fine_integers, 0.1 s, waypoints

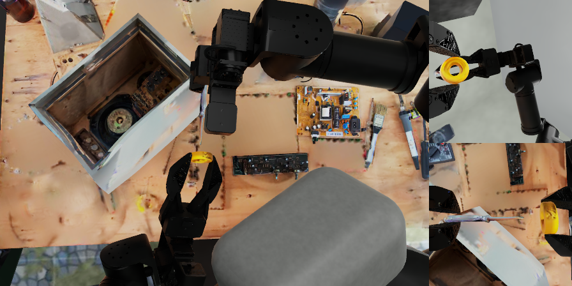R 421 -17 259, 7 17 -98, 41 90 18, 12. L 292 39 276, 65 -55 53, -36 -83 -43, 43. Camera 154 64 1204, 17 -6 -98, -35 -94 0
42129,-1715,25871,6531,30304,2759,1225,29161,3906,27567,11948,-8387,26087,4274

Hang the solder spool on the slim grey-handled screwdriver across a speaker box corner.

42575,-1423,25952,6453,30289,2710,0,29511,3785,27723,11600,-8276,26316,3008
